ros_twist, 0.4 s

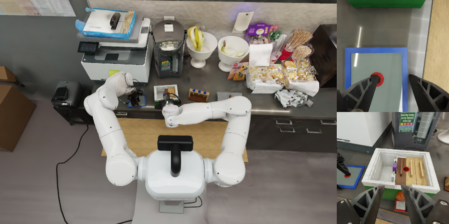R 471 62 127, 77 18 -61, 23 -97 1, 25. L 512 253 14, 0 -22 -98, -99 -12 3, 49. Camera -162 16 1101, 49 2 -87, 3 -100 -1

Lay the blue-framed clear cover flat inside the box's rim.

right_twist: {linear: {x: 0.000, y: 0.000, z: 0.000}, angular: {x: 0.00, y: 0.00, z: 0.00}}
right_gripper: {position: 0.026}
left_twist: {linear: {x: 0.001, y: -0.003, z: -0.009}, angular: {x: 0.00, y: 0.00, z: -0.02}}
left_gripper: {position: 0.008}
